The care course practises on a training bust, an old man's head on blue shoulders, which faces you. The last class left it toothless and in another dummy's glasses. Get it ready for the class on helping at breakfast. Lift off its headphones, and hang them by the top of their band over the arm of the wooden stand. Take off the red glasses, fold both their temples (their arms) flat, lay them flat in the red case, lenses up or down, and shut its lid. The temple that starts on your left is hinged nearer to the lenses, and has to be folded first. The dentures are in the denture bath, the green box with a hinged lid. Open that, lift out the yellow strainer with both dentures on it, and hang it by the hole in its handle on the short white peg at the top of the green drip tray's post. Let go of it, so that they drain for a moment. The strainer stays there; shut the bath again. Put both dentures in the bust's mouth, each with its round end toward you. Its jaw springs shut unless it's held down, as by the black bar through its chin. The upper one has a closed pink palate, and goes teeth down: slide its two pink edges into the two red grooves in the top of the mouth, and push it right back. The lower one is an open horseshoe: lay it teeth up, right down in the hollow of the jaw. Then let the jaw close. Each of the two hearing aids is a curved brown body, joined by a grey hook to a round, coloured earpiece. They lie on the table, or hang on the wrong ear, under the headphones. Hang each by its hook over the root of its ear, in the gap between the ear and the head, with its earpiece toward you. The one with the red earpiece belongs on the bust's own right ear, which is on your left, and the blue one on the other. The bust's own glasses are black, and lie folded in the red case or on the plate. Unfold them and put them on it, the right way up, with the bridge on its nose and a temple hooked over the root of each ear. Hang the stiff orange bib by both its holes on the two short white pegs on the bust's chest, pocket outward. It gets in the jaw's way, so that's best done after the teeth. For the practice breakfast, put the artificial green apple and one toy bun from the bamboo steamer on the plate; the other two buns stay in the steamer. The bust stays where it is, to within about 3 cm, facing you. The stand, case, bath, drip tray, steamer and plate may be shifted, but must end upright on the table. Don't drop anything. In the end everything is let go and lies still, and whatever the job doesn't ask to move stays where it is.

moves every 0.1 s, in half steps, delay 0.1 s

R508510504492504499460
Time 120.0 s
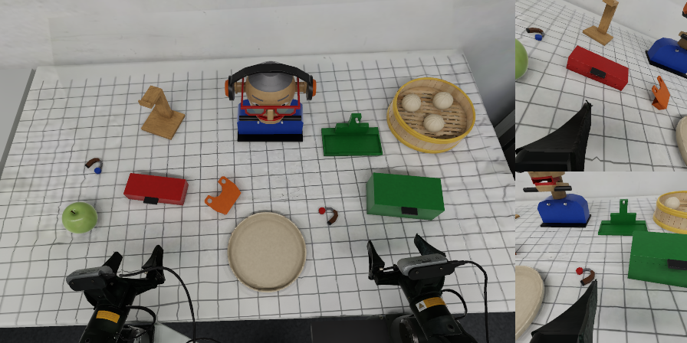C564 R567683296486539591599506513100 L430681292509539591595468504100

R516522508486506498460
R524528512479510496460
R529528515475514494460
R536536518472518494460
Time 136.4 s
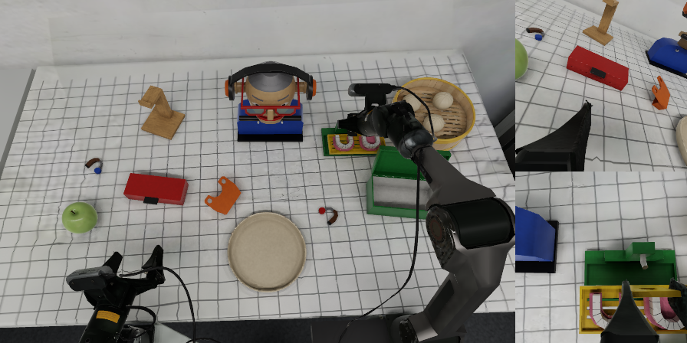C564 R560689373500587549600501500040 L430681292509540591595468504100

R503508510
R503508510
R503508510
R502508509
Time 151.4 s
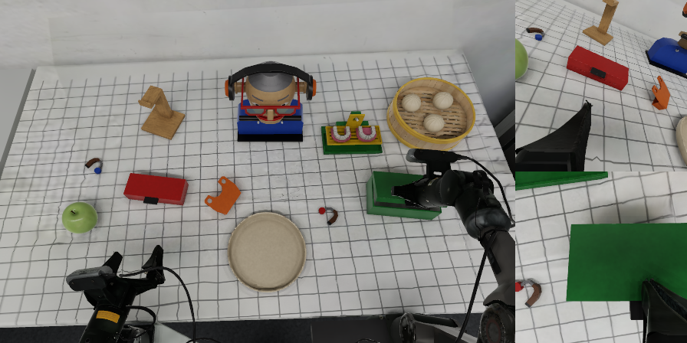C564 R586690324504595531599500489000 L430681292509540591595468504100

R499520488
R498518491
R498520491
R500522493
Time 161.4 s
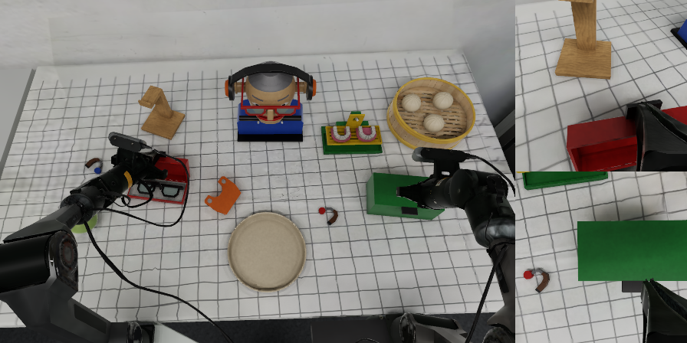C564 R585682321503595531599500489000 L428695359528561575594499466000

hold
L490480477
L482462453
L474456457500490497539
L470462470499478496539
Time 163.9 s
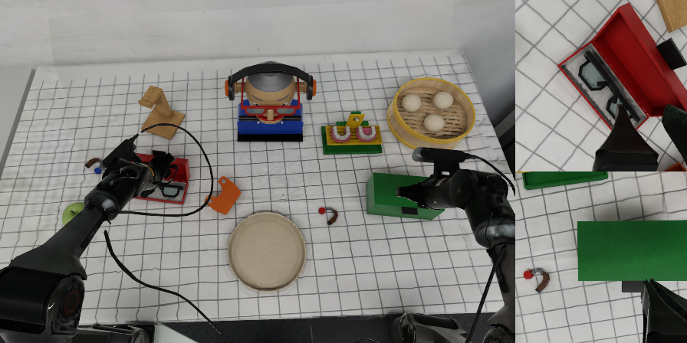C564 R585682321503595531599500489000 L430692341491591541574479564039

L505516491476460485500
L505516494475460487500
L504514495475458487500
L502514493475458487500
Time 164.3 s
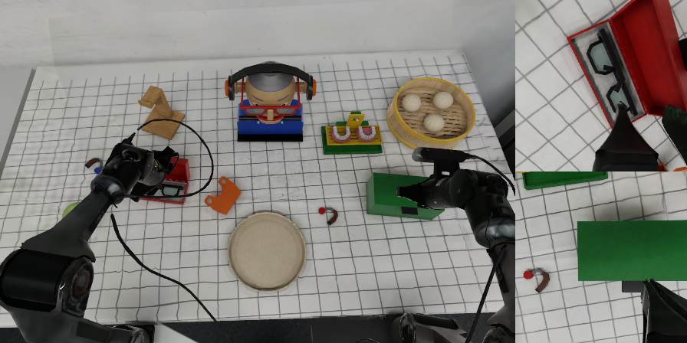C564 R585682321503595531599500489000 L432694341491596526555483582039

L500514493475458487500
L500516493475458487500
L497516492475456487500
L497514492475456487500
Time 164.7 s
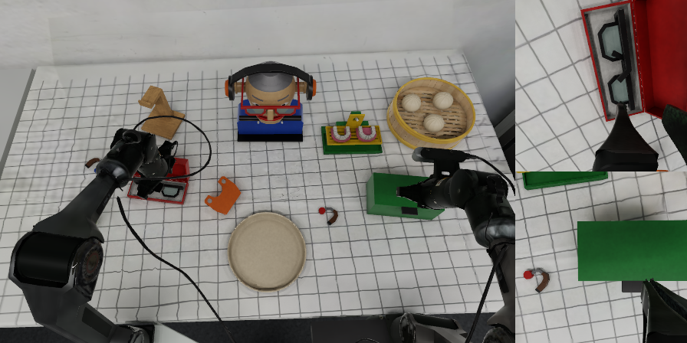C564 R585682321503595531599500489000 L434695341495599512535490593039

L495520494481466492500
L494524495488478494500
L494526495493488498500
L492526496494492499500
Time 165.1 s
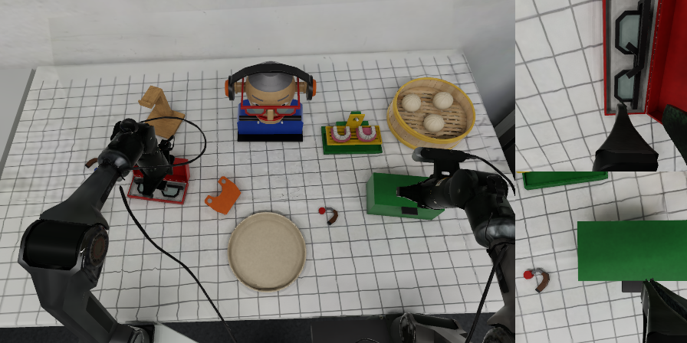C564 R585682321503595531599500489000 L435698340498600503520497598039

L493526498496492501500
L492528496497492500500
L492526496497492500500
L492522499497494500500
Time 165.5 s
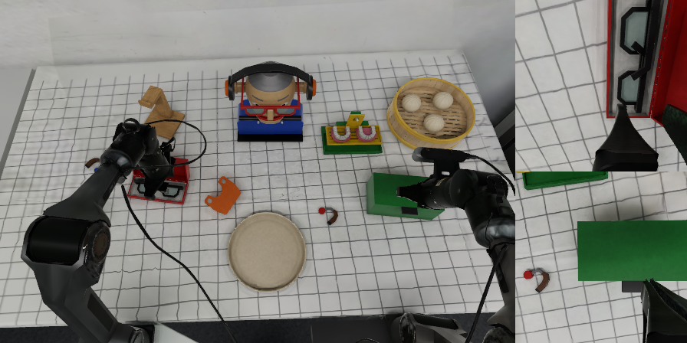C564 R585682321503595531599500489000 L435700340499600501518499598039

L490516497497494500500
L490512497497494500500
L492510499
L492510499
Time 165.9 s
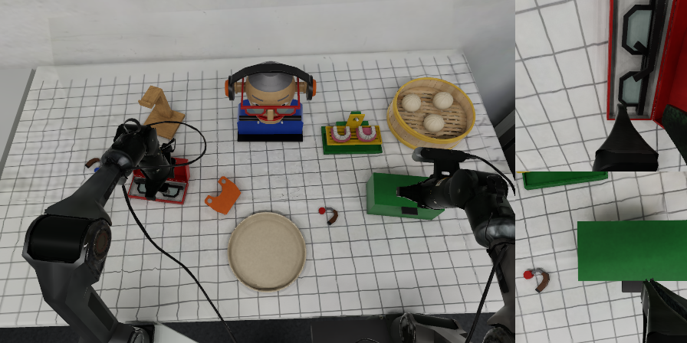C564 R585682321503595531599500489000 L435701340499600500518500598039

L492510499
L493508498
L496506498
L497504500
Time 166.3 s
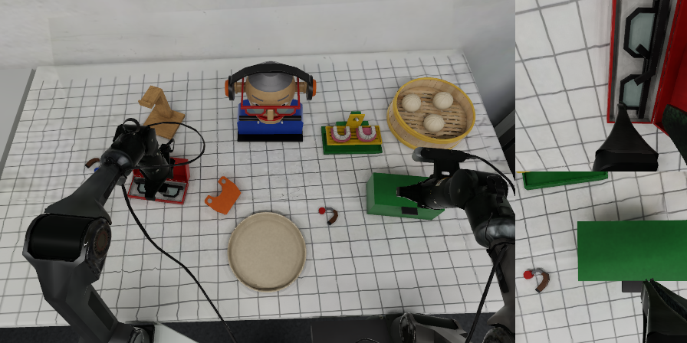C564 R585682321503595531599500489000 L434702340499600500516500599039

hold
hold
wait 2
L500512500
L502520499
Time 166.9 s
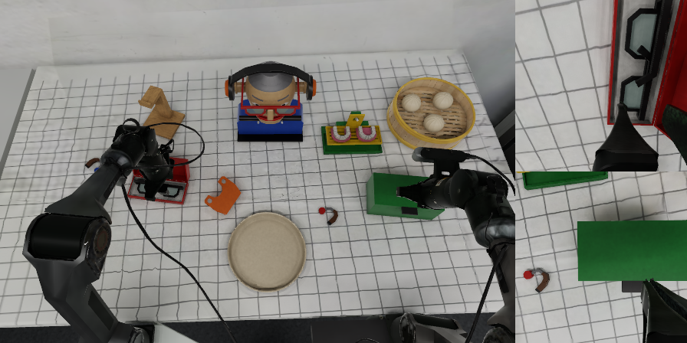C564 R585682321503595531599500489000 L434702340499600500515500599039

L502524499500498500500
L502522499
L501516502
L501514502
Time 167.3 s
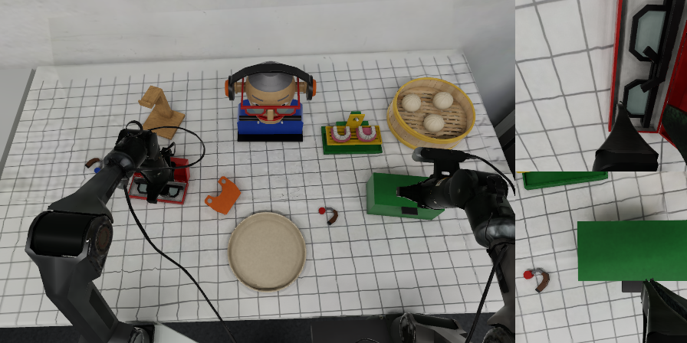C564 R585682321503595531599500489000 L434706339499600500515501599039

L503516500
L503516500
L503516500
L503510500
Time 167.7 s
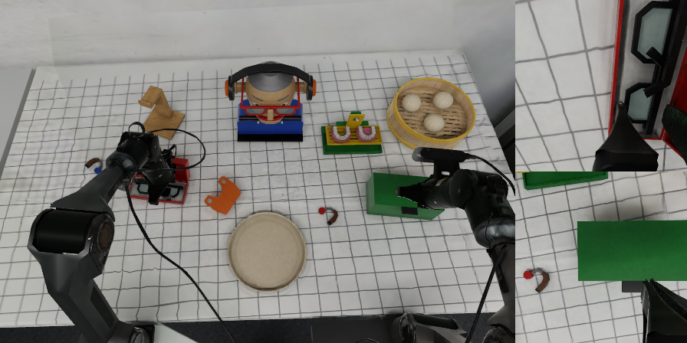C564 R585682321503595531599500489000 L434709340499600500514500599039

L503504500
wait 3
L503506500
L502512499502500499500
L502510499
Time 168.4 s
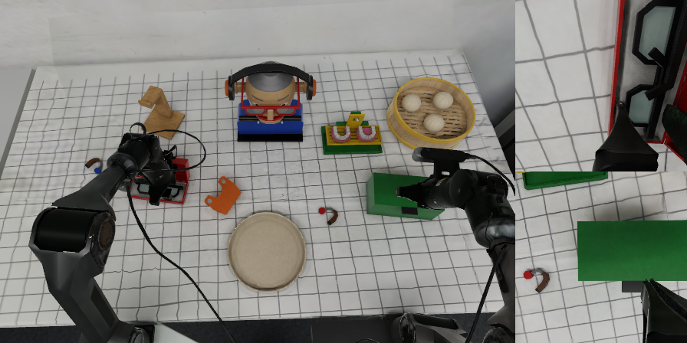C564 R585682321503595531599500489000 L434710340499600500514500599039

L502512499
L503514500
L503512500
L503506500
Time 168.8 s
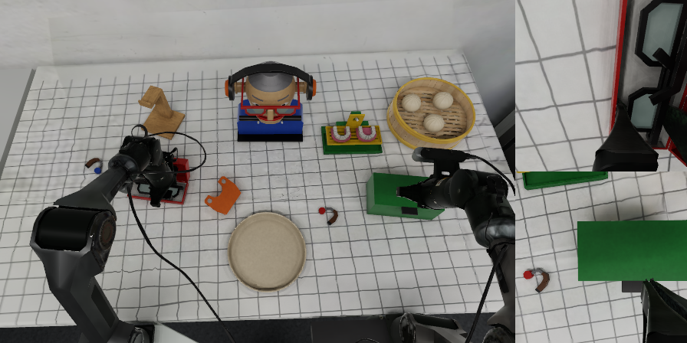C564 R585682321503595531599500489000 L434712340499600500514500599039

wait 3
L503502500
hold
hold
L502502499500500500494
L502502499500500500494
L500502500500500500488
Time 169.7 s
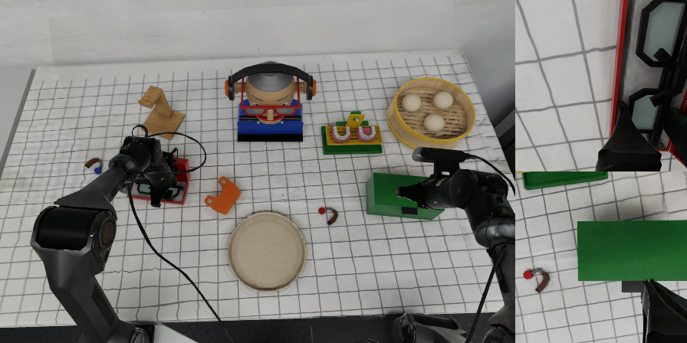C564 R585682321503595531599500489000 L434712340499600500514500599035

L500502500500500500488
L500502500500500500488
L500502500500500500494
L500502500500500500494
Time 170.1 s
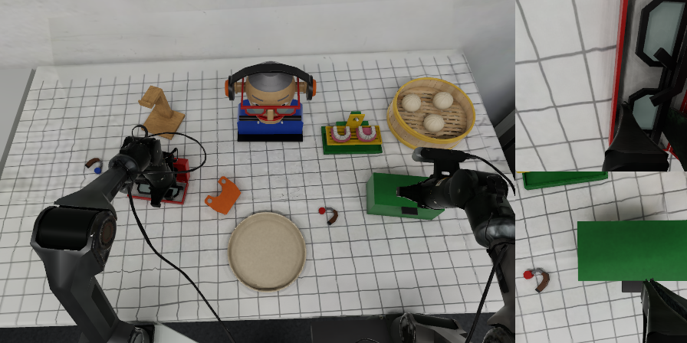C564 R585682321503595531599500489000 L434712340499600500514500599031

L500502500500500500494
L500502500500500500504
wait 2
L499482498
L500462497
L503438488
L505414481
L527418466500508500500
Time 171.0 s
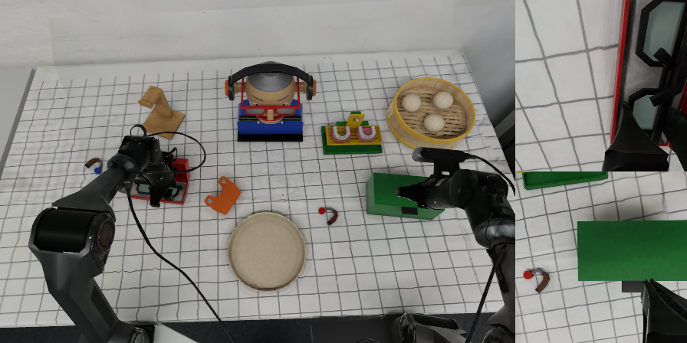C564 R585682321503595531599500489000 L434709339500600500514500599031

L550434454500514500500
L557452449500516500500
L560464444498516501500
L562470443498518501500
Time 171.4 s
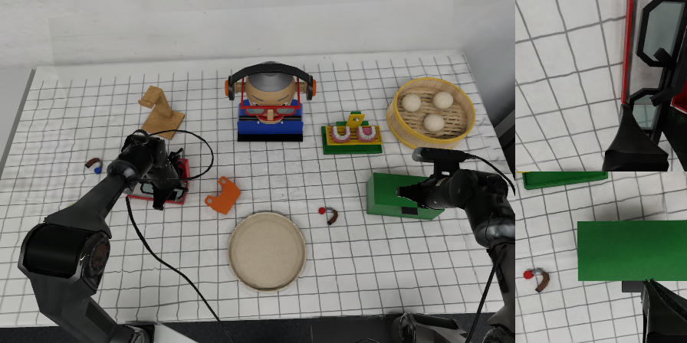C564 R585682321503595531599500489000 L441701333500600501520499598031

L566470442498518501500
L543474457500514503500
L544478459500514503500
L550480454500516503500
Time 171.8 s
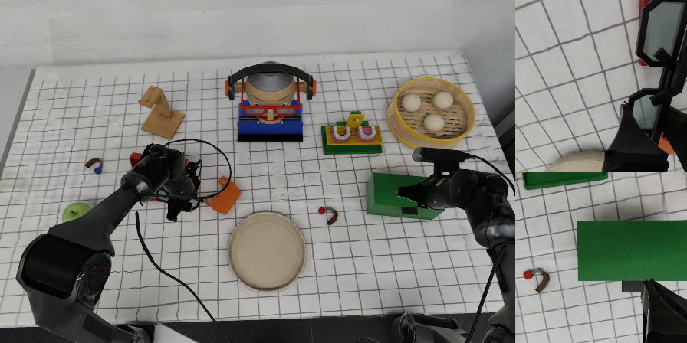C564 R585682321503595531599500489000 L451700326501600501528499596031

L563480447500520503500
L568480448500522503500
L568482450501524502500
L568484450502524503500
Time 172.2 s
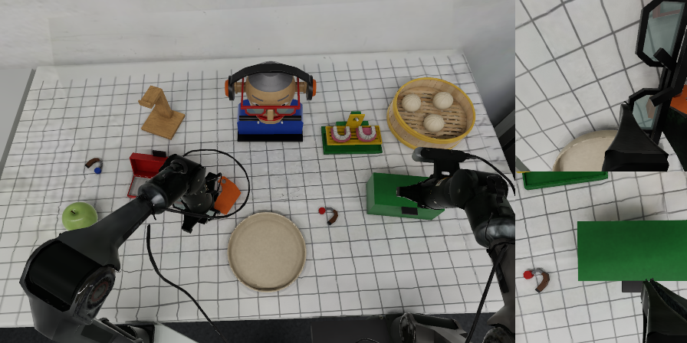C564 R585682321503595531599500489000 L463699318501600500538499592031

L542484466502516503500
L544484469502516503500
L552486465502518503500
L565486460502522503500
